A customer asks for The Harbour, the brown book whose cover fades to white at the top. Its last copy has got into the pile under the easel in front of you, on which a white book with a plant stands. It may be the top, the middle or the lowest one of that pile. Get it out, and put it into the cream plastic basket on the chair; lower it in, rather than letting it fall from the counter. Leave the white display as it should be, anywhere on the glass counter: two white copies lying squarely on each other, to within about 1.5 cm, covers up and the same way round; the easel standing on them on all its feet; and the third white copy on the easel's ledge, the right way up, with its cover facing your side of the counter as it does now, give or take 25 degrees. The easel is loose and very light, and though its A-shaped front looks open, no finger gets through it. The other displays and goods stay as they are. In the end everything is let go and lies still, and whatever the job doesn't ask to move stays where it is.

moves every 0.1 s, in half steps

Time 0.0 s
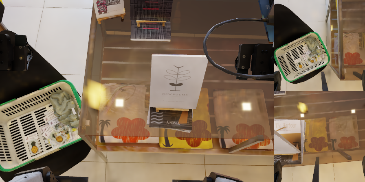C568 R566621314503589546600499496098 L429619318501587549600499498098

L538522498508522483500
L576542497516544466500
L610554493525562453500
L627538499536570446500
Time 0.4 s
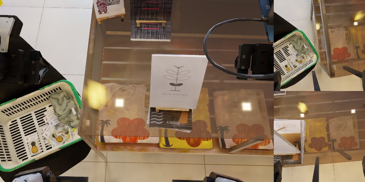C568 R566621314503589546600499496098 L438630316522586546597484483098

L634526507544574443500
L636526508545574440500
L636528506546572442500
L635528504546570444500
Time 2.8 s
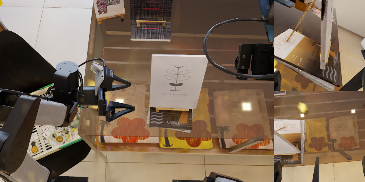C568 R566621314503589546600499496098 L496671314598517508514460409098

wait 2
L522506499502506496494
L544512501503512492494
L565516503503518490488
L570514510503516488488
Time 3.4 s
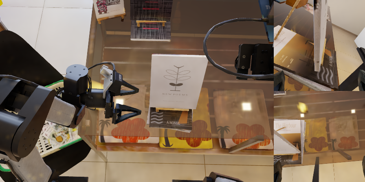C568 R566621314503589546600499496098 L503675311599515499506458409086

L570498516509512487488
L570496514509508489488
L570498514507506493488
L572504516506502495488
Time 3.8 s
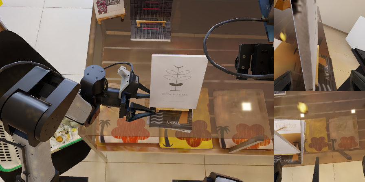C568 R566621314503589546600499496098 L514675309599511489494461408068

L559508521504496498488
L545512523502490500488
L525510527500488500488
L513506529500488500488
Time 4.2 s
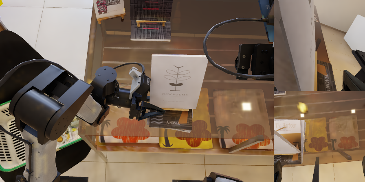C568 R566621314503589546600499496098 L520676308599510487491462408050

L507506529500488500488
L505506528500488500488
L505506528500490500488
L505508526500490500488
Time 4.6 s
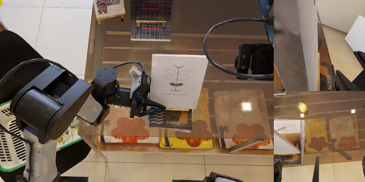C568 R566621314503589546600499496098 L521676309599510488493462408032

L505506522500492500488
L502504514500494500488
L501500508500496500488
L501500506502498500488
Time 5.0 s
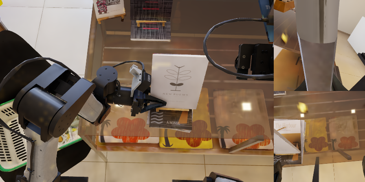C568 R566621314503589546600499496098 L521677311599511491496462408015

L498500504502500500491
L498500500500500500493
L500500498500500500495
L500502496500502500495
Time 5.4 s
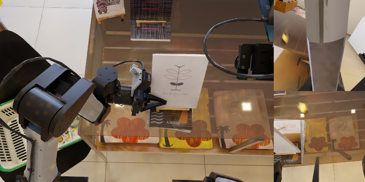C568 R566621314503589546600499496098 L521677312599510492496462408012

L498476498500500500504
L498450498
L486428500500496500500
L472408501502490500500
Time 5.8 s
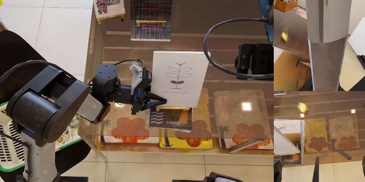C568 R566621314503589546600499496098 L521672312599511492497460408012

L435404510504478498500
L399418516502466500500
L370440525500456500500
L362452528500452500500
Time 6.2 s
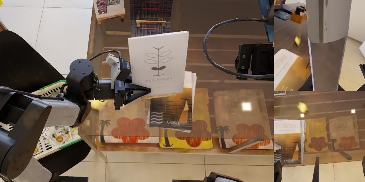C568 R566621314503589546600499496098 L506661316599511511515461409012

R489548495491466491500 L351466531500450500500
R479596490482432482500 L343478534500450500500
R470632485475402477500 L335486535502450500500
R464630488477386474500 L334490529502454500500
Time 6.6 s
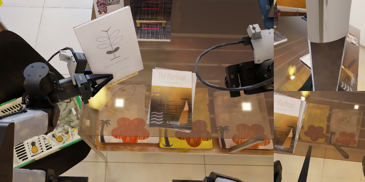C568 R564639311497595532597495525098 L478658326589512544545459420012

R461622492483376476500 L340488523506460501500
R459622495485372476500 L345486518508462501500
R461630494481372476500 L347484518510464503500
R465636496479372476500 L349480521510464503500
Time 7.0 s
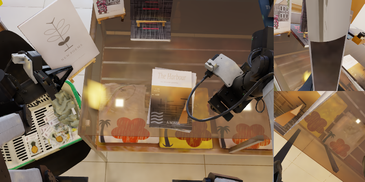C568 R558660308492599515564493577098 L449659332571512569567457439012

R471640495477374474500 L346478530511464505500
R477640493477374472500 L345478538511462507500
R487592495486410480500 L400480524509478507500
R500546498494446487500 L457482509509492507500
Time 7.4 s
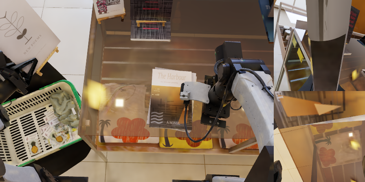C568 R553680307497600501514500599098 L425659337554512583579458455012

R506508503501474492500 L496482500509502507500
R508502497499486494500 L506484499509506507500
R505502487496492496500 L506484499509506507500
R504502485494494497500 L506484499509506507500
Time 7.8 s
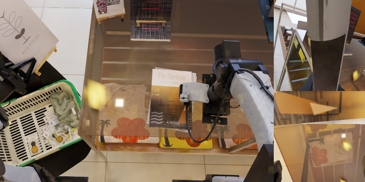C568 R554680309499600504507496600098 L425658337554512583579458455012

R502502484494496499500 L506484499509506505500
R500502484494498499500 L506484499509506505500
R500502484494500501500 L506484499506504503500
R500500486494500501500 L504486500506504503500
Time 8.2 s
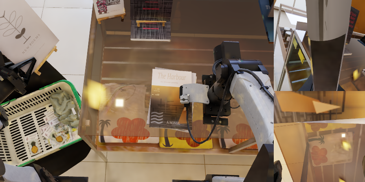C568 R554681308500600503505497600098 L425658337555512583579459454012

R501500490 L502488500506502503500
R499498492 L502490500
R500498496 L502492500
L502496500
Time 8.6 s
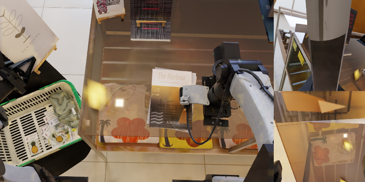C568 R554681306500600501505500600098 L425657337555510583579462452012

hold
hold
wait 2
R503534508500502498500
R508570513
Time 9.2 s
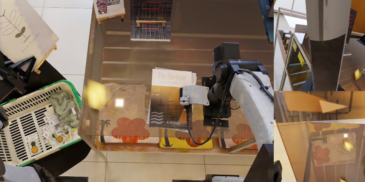C568 R554682306500600500505500600098 L425656338556510583579463451012

R508578537
R507568564
R508536570510502499500
R507512560514502498500
